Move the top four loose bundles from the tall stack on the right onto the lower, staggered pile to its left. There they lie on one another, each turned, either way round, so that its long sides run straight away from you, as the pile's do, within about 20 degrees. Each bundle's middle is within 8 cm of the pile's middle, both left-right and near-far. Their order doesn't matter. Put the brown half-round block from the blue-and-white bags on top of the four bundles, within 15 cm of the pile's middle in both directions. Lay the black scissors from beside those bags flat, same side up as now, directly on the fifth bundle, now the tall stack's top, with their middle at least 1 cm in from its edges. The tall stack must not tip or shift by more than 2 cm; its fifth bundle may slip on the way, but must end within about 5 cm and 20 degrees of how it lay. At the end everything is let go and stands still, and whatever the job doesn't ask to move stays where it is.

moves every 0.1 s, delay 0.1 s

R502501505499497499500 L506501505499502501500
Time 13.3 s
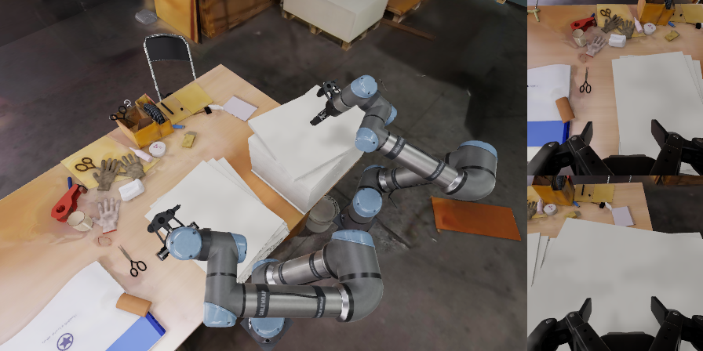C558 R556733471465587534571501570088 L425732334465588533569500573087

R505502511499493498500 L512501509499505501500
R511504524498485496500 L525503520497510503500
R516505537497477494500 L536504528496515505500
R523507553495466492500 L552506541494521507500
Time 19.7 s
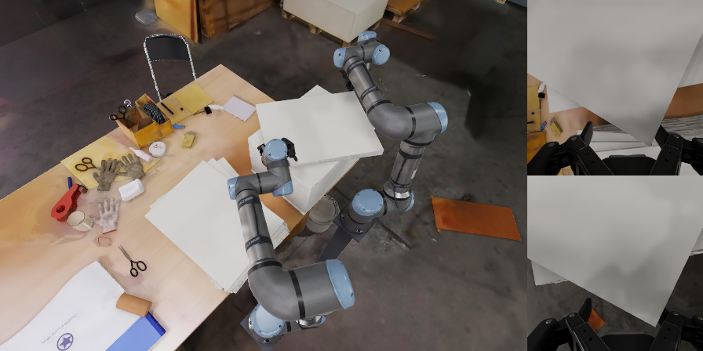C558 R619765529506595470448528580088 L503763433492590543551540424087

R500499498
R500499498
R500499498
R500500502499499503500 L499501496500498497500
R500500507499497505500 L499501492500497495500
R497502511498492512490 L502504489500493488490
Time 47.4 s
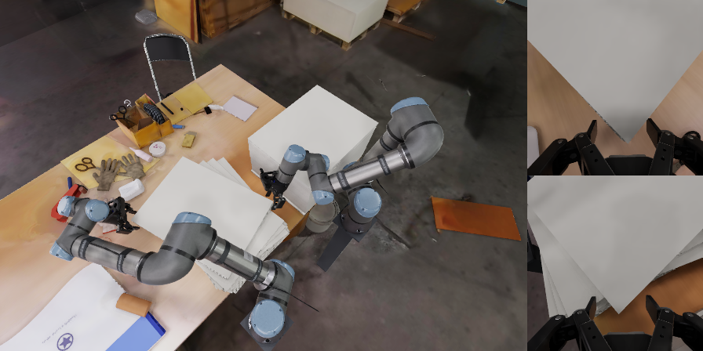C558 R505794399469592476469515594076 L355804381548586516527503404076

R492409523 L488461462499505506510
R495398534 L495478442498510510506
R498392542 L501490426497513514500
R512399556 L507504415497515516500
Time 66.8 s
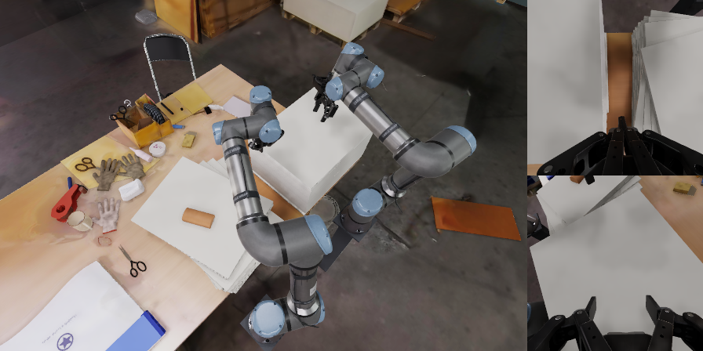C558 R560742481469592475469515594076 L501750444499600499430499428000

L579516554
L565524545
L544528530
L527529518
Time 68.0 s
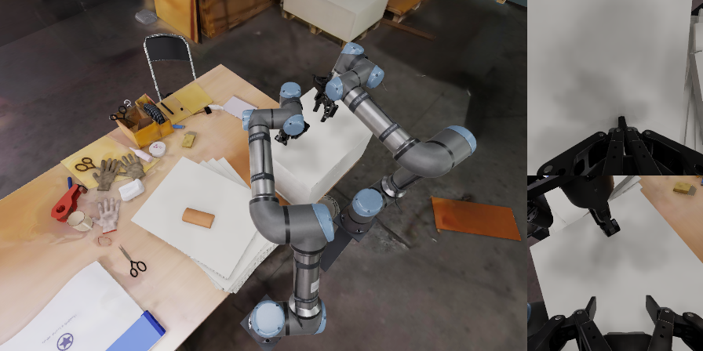C558 R560742481469592475469515594076 L523762459499600500430499428008

L500499500500500500528
L500499500500500500513
hold
hold
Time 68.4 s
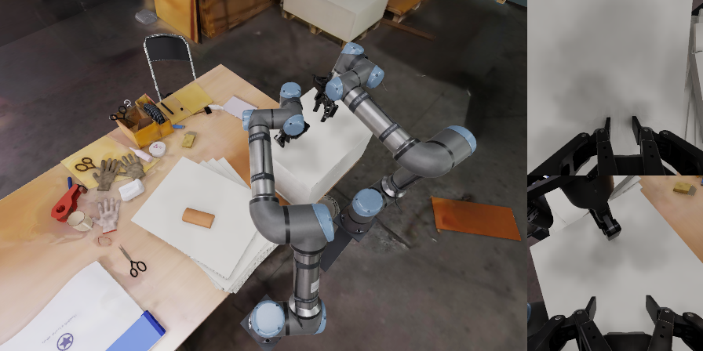C558 R560742481469592475469515594076 L523762459499600499430499428036

L500494500
L500489500
L500475500
L500463500
L500450500
L500441500
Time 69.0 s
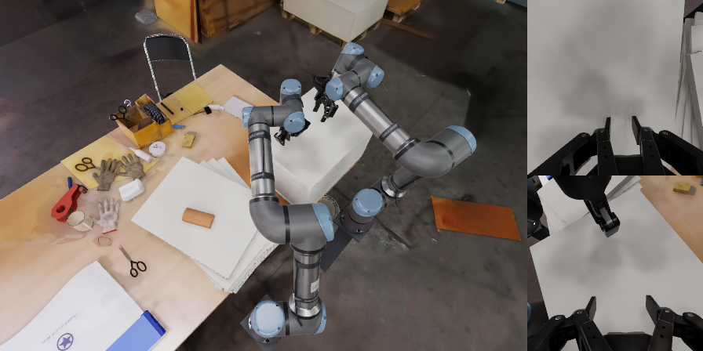C558 R560742481469592475469515594076 L523756459499600500430499428036

L500444500
L500450500
L500465500
L500478500
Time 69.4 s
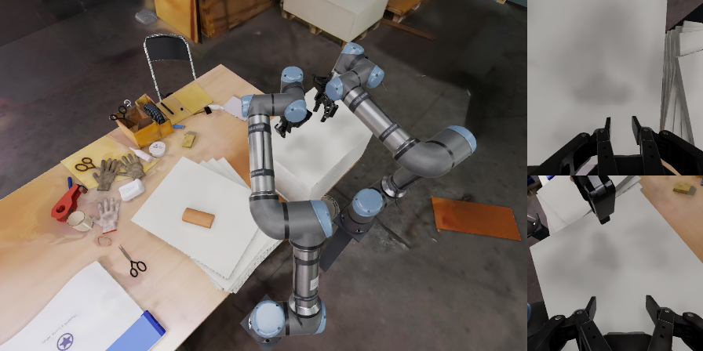C558 R560742481469592475469515594076 L523742459499600500430499428036

L500488500
L500495500
L500498500
hold
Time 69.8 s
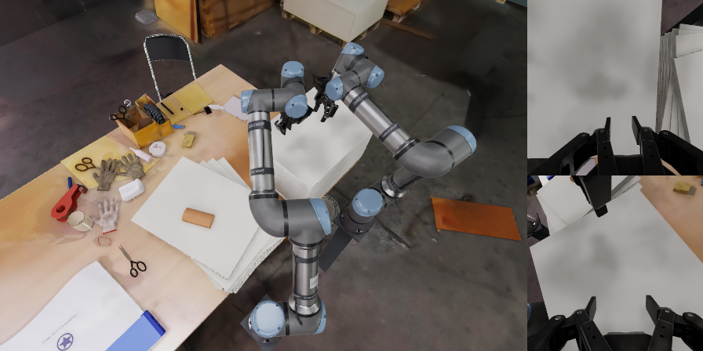C558 R560742481469592475469515594076 L523739459499600500430499428036

hold
hold
hold
L492502495
L484503489
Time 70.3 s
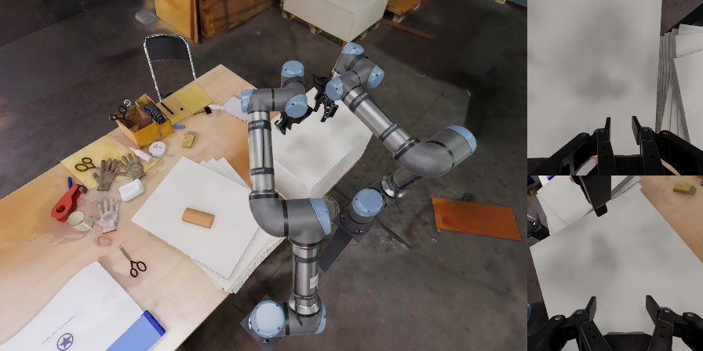C558 R560742481469592475469515594076 L523740459499600499430499428036

L469504479
L456504471
L438507459
L423509449
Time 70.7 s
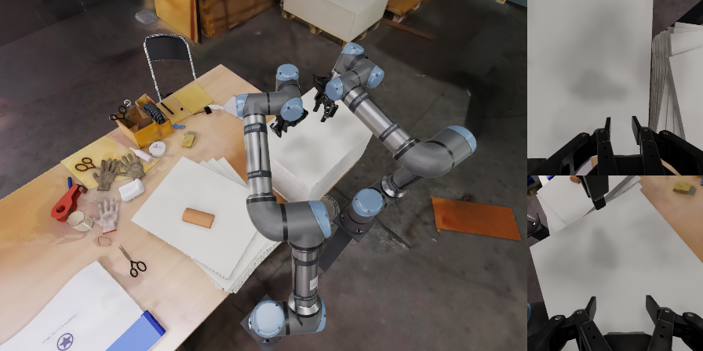C558 R560742481469592475469515594076 L515741454499600499430499428036

L411511441
L404512436
L400513433
L399513431
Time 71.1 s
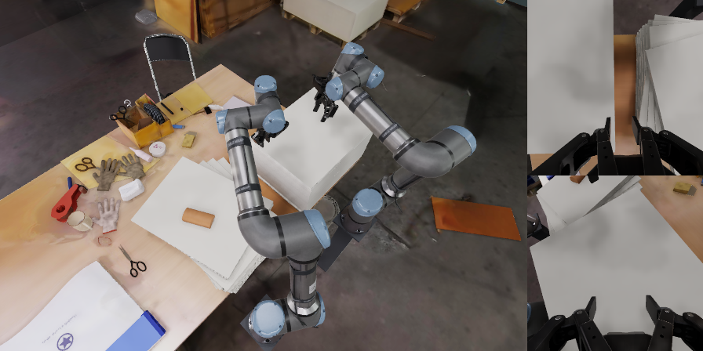C558 R560742481469592475469515594076 L493744441499600499430499428036

L398514431
L398514430
L397514430
L397514430
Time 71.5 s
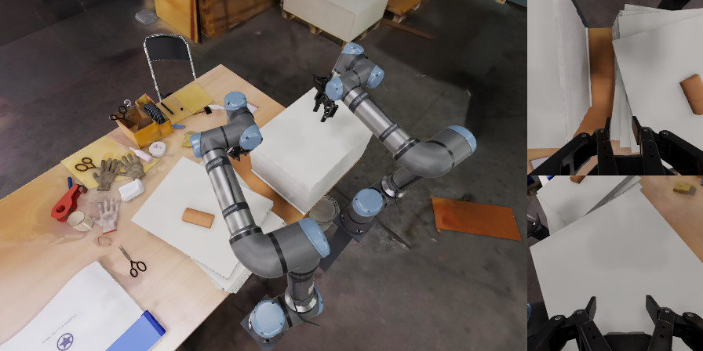C558 R560742481469592475469515594076 L469747425500600499430499428036

L397514431
L398514431
L398513431
L398513431
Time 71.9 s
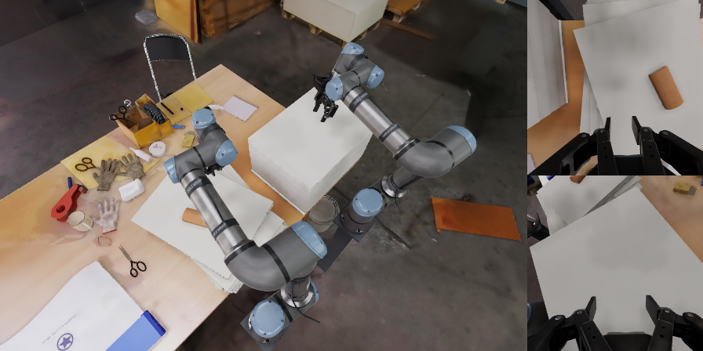C558 R560742481469592475469515594076 L443751409500600499430499428036

L397513430
L397513430
L397514430
L397514431
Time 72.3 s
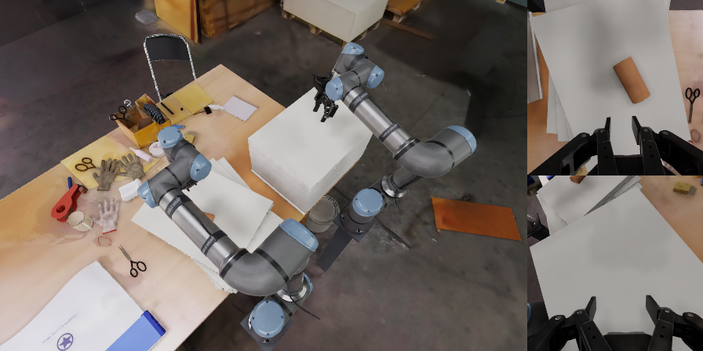C558 R560742481469592475469515594076 L418754393499600500430499428036

L397515431
L397515431
L397514431
L396514431
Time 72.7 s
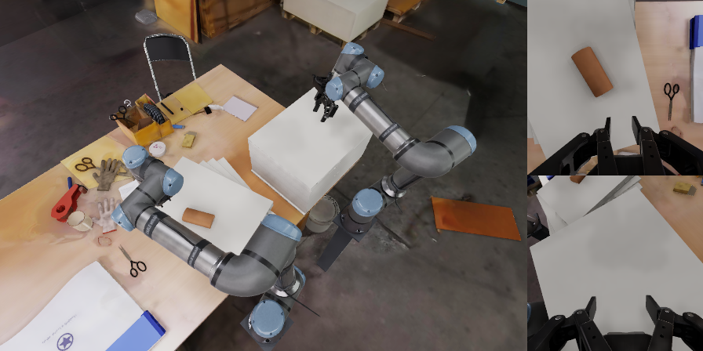C558 R560742481469592475469515594076 L394758377500600499430499428036

L398519432
L399525433
L406540438
L413554442
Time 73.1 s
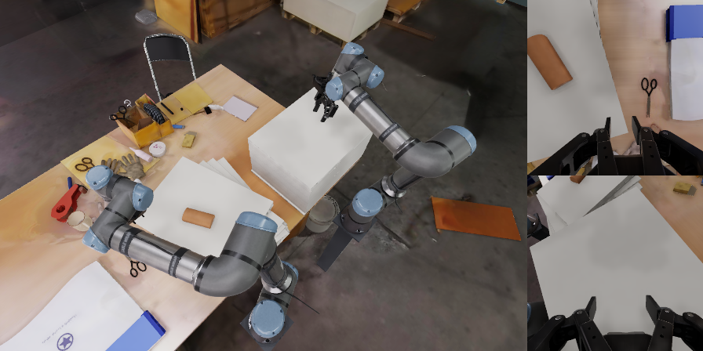C558 R560742481469592475469515594076 L369763361500600500430499428036

L427572452
L439586460
L455598470
L466607477
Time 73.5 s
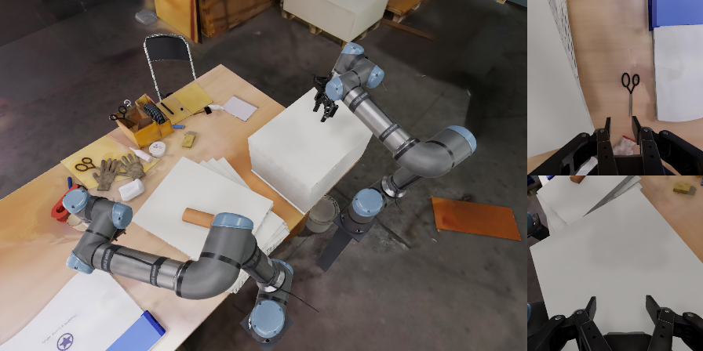C558 R560742481469592475469515594076 L352781351499600500430499428036

L475611482
L480613486
L484608488
L487603490
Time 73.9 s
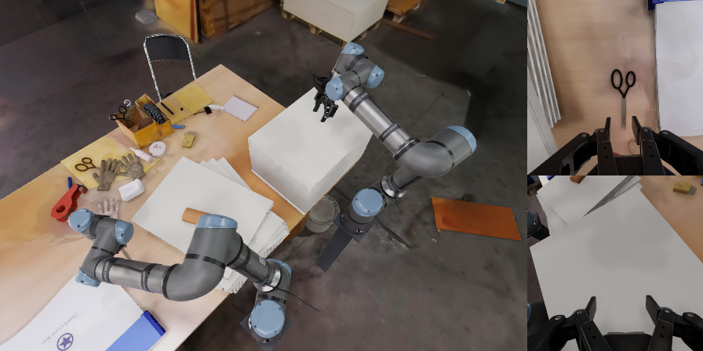C558 R560742481469592475469515594076 L345807347499600500430499428036

L491587493
L494573495
L497550497
L499531498
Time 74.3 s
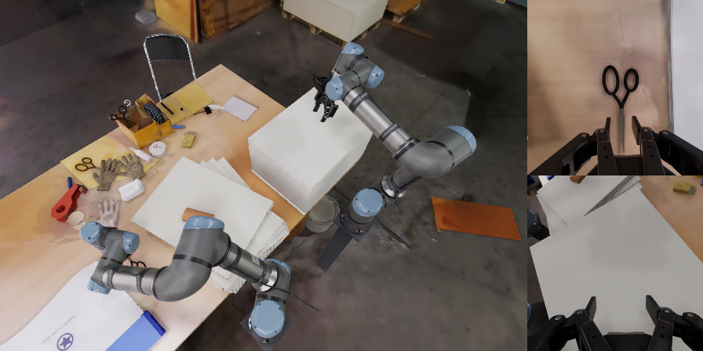C558 R560742481469592475469515594076 L343827345499600500430499428036

L500517499
L500509499
L500504499
L500502499
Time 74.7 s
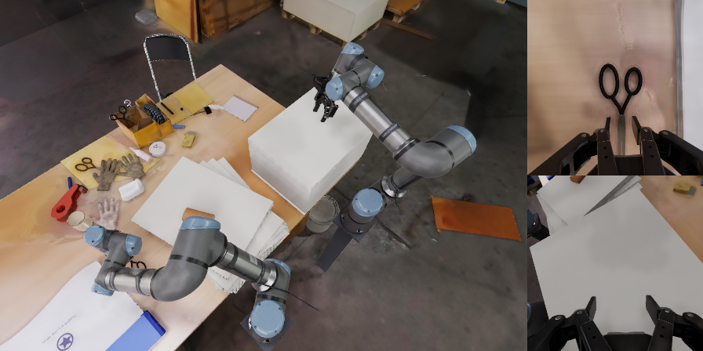C558 R560742481469592475469515594076 L343831345499600500430499428036

hold
hold
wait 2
L501504500501501500491
L502507500501502499491
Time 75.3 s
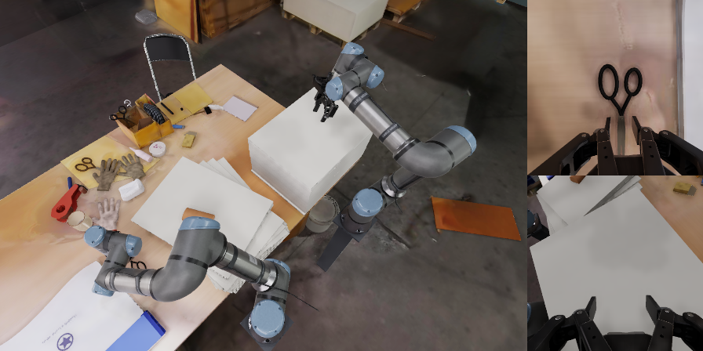C558 R560742481469592475469515594076 L343832345500600500430500428036

L501510500501502499491
L501512500
L500511500
L500510500
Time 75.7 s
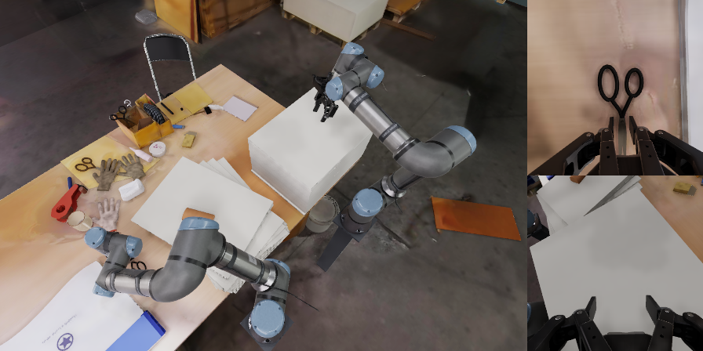C558 R560742481469592475469515594076 L343834345500600501429501429026

L500507500
L500504500
L500502500
hold
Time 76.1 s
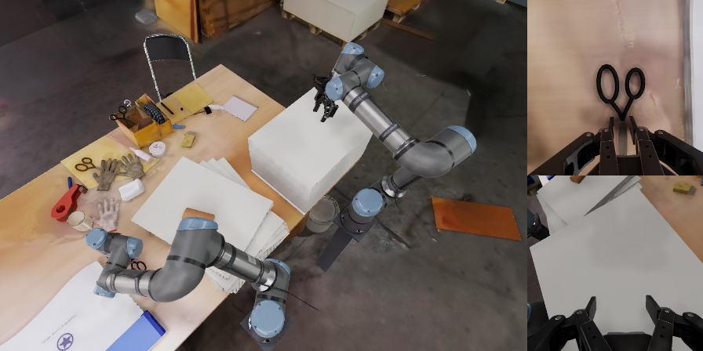C558 R560742481469592475469515594076 L343835345501600501429501429026

hold
L500500500500500501473
L500500501500500501473
L500500500500500500473
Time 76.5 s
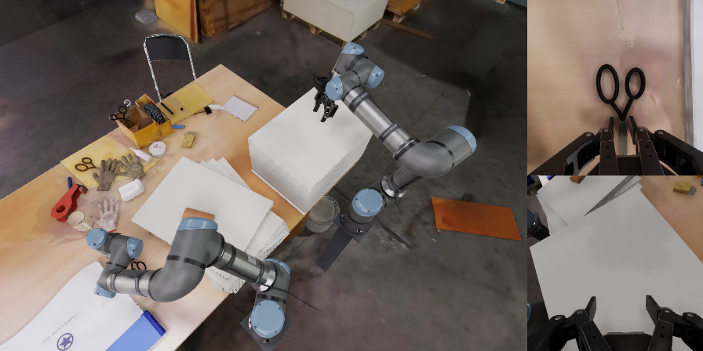C558 R560742481469592475469515594076 L343836345500600501429501429026

hold
L501500501500500500481
L501500501500500500487
L501500501500500500487
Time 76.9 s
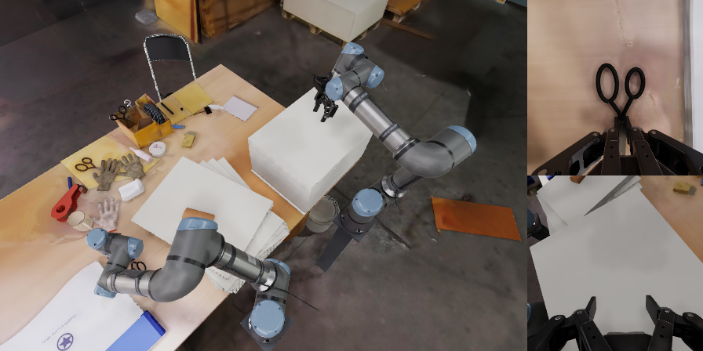C558 R560742481469592475469515594076 L343836345500600501429500429013

L501500501500500500487
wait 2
L501498501
L501497501
L501494501
L501491501
L500486500
L499481500
L499478501
L499477501
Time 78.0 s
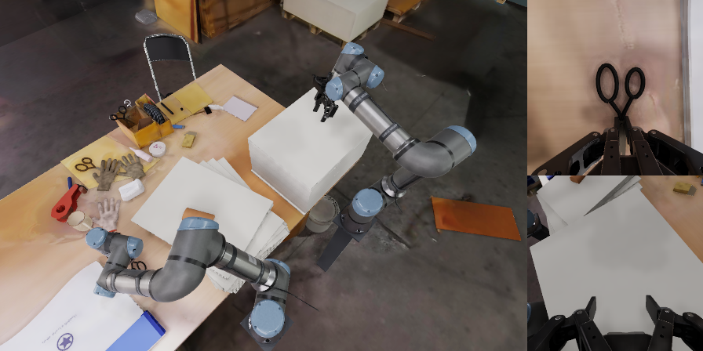C558 R560742481469592475469515594076 L344833345500600501429501429013

L499482501
L499486501
L498491501
L498493501
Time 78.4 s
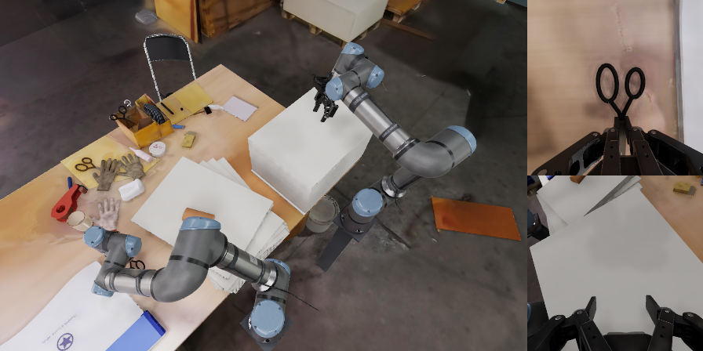C558 R560742481469592475469515594076 L344830345500600501429501429013

L498495501
L499496501
L499497500
hold
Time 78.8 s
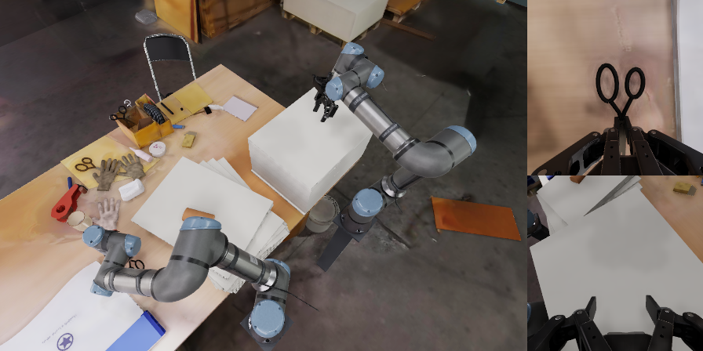C558 R560742481469592475469515594076 L343829345500600501429500429013

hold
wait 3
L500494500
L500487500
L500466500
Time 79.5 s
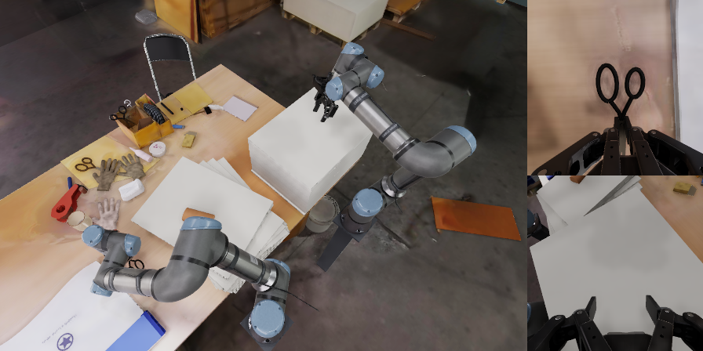C558 R560742481469592475469515594076 L343828345500600501429500429012

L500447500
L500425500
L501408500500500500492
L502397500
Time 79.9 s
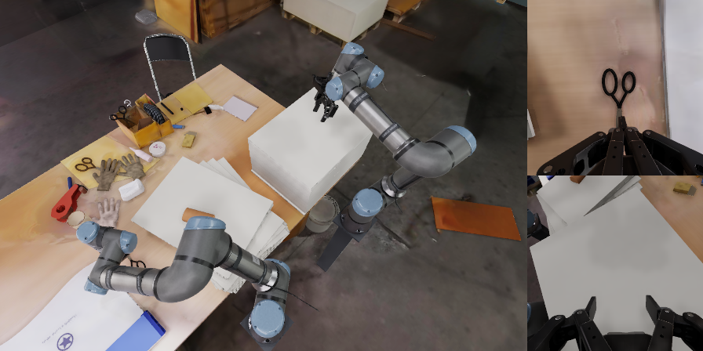C558 R560742481469592475469515594076 L343814345500600501429500429000

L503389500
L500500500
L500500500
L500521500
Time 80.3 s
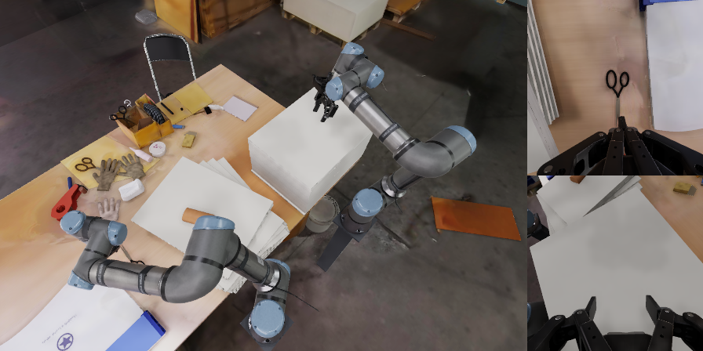C558 R560742481469592475469515594076 L343798345499600501429500429000

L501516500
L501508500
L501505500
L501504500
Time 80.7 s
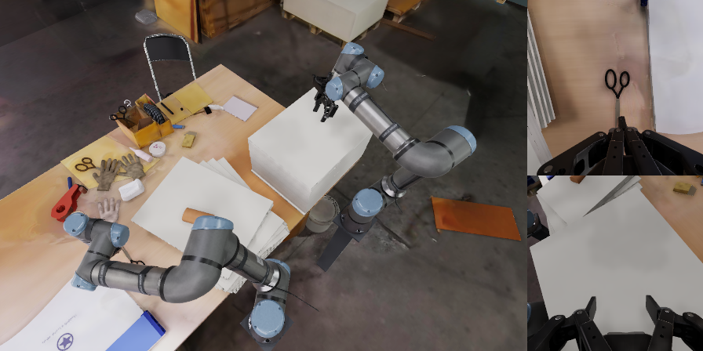C558 R560742481469592475469515594076 L343801345499600501429500429000

L501504500
L503509497500500499540
L505514494500500499540
L510528487500500499540
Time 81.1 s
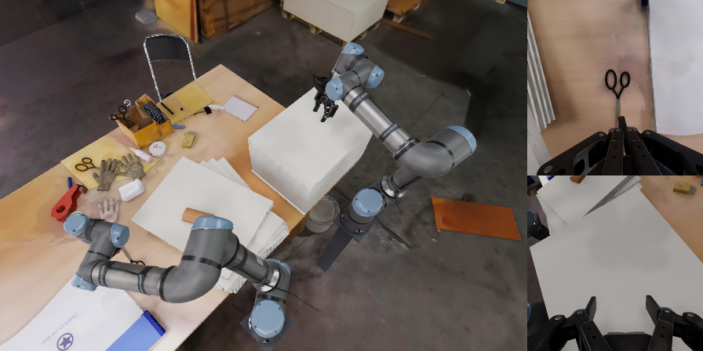C558 R560742481469592475469515594076 L343802345500600501429500429000

L515541480500500500540
L519554473499500500540
L523563468499499500529
L522565469499499500515
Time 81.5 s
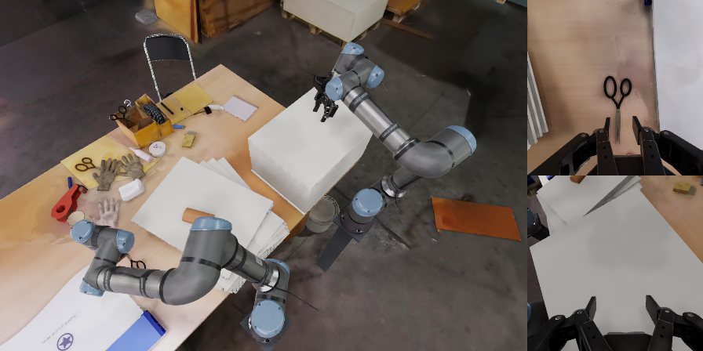C558 R560742481469592475469515594076 L347813340500600501429501429040

L521565471499499500512
L515559479500500500508
L510553486
L506537492
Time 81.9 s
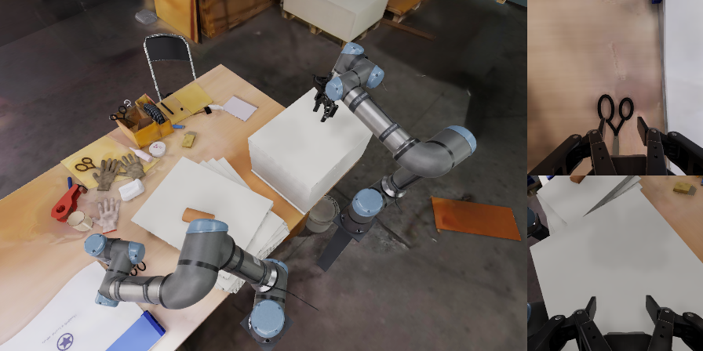C558 R560742481469592475469515594076 L351828334500600500430500429052

L503524496
L502513498
L501506499
L500503499
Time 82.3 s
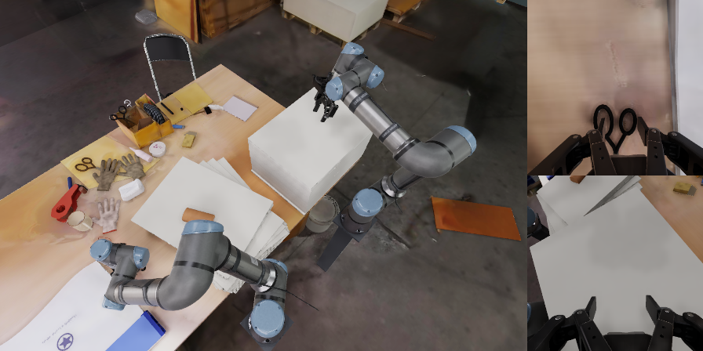C558 R560742481469592475469515594076 L352834333500600500429501429052

hold
hold
hold
hold
